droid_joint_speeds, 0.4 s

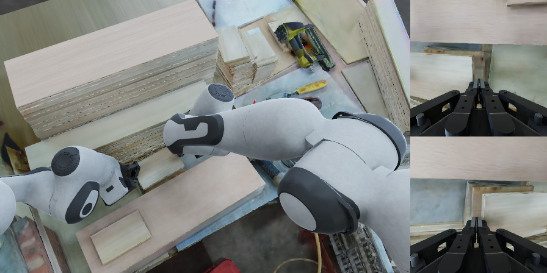R joints 23 62 3 -85 38 153 107, 633 -4 97, 4 36 -93, -33 89 33, 1. L joints 24 60 -30 -111 50 172 79, 583 166 95, 15 -31 -94, -26 91 -34, 1. Camera 156 48 1097, 45 -13 -88, -27 -96 0

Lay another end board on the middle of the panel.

[0.01, -0.18, -0.02, -0.15, 0.00, -0.03, 0.02, 0.99, 0.08, -0.16, -0.10, -0.14, -0.05, -0.05, 0.00, 1.00]
